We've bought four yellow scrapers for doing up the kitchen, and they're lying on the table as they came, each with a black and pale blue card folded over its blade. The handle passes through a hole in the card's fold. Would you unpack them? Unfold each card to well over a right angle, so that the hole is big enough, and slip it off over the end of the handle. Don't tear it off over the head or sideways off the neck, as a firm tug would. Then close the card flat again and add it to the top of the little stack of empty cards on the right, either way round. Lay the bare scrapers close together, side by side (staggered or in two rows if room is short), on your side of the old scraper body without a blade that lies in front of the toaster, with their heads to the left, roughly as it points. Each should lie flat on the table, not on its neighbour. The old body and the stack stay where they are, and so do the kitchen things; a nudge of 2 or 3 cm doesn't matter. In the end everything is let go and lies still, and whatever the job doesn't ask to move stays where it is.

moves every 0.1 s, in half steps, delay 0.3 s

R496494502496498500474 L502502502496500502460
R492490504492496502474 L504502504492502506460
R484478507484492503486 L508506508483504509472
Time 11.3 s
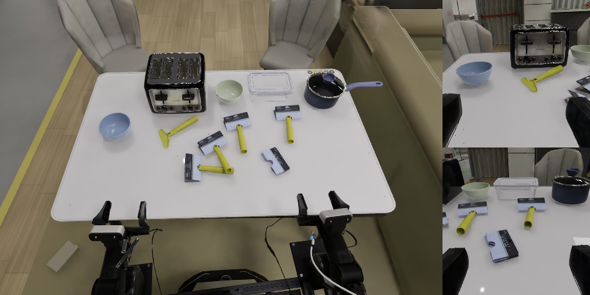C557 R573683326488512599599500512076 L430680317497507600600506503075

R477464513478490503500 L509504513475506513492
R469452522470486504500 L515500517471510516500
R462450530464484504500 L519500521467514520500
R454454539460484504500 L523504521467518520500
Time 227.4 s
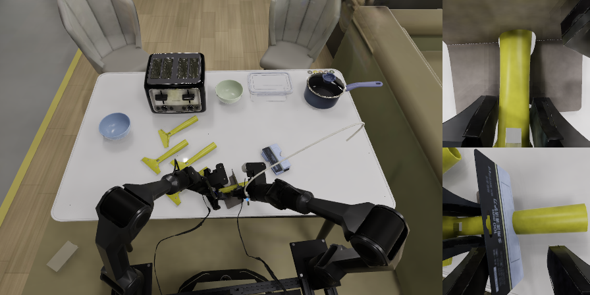C557 R521710339466586538594527522044 L504722343553584513525500403023

R471482522515494513470
R471484522515494513490
R475486523513494511500
R475486525513494511500
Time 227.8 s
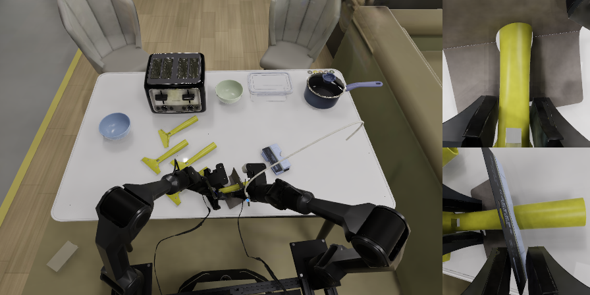C557 R520710338466586538594528522001 L504722343553584513525499403023

R475486525513494511500
R475486525513496511500
R473486524515496511500
R473486522513496511500
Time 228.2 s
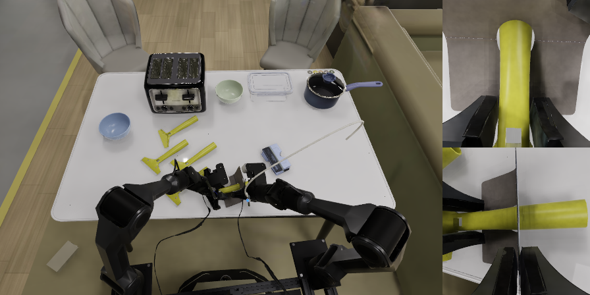C557 R520710338465586538593528523001 L504722343553584513525499403023

R473486522513496511500
R475486525513496511500
R473486524513496511500
R473486524513496511500
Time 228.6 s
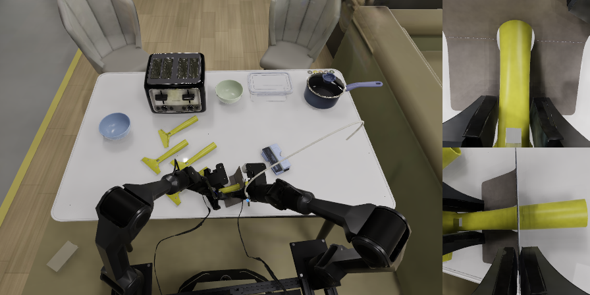C557 R520710338465586538593528522001 L504722343553584513525499403023

R473486524513496511500
R475488525513496511500
R473486524513496511500
R473486524513496511500
R473486524513496511500
R473486524515494511500
R470470526515494511500 L502482500500500498490
R470454528515496513500 L506464502
R470440526516496507500 L504450502
R473434522516494503500 L502444502500500498490
R479444519516494495500 L496456500
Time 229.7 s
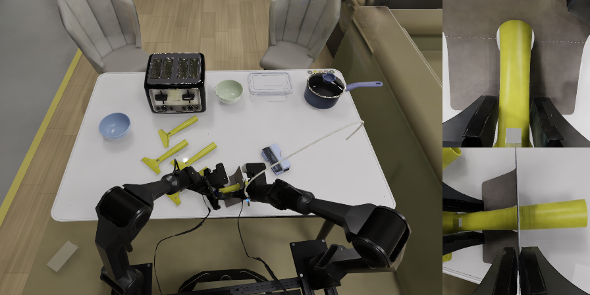C557 R520708338466586538593527523001 L504721343553584514526499404023

R485454519517494491500 L492468498
R491464521517494489500 L488478495
R499470524517494487500 L484484495
R512472529515494489500 L477490491
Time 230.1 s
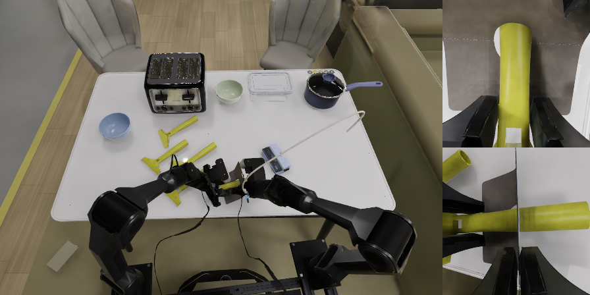C557 R520701339471587540595521525001 L504714343553583513526499404023

R528472534515496491500 L469494486498502502490
R538480536512496497500 L467498486
R542486538512494501500 L467502486
R536508534512494507500 L474506495500494502490
